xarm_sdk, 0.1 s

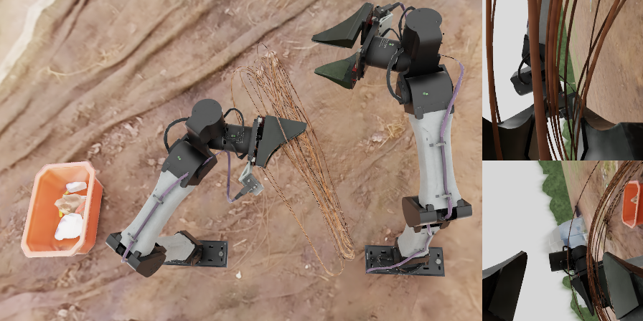R 385 -78 836, 38 92 -13, -24 -3 -97, 87. L 235 -33 804, -14 -99 -8, 19 6 -98, 30. Camera -33 -64 1575, 25 18 -95, 4 -98 -18
right.set_servo_cartesian([385.2, -77.6, 836.3, -97.4, 12.1, -23.8])
right.set_gripper_position(850)
left.set_servo_cartesian([235.5, -32.5, 804.1, -94.9, 10.3, 170.9])
left.set_gripper_position(293)

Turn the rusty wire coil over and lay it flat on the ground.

right.set_servo_cartesian([384.4, -75.6, 832.1, -97.8, 12.7, -23.5])
left.set_servo_cartesian([237.4, -30.7, 828.4, -91.9, 17.5, 171.6])
left.set_gripper_position(0)
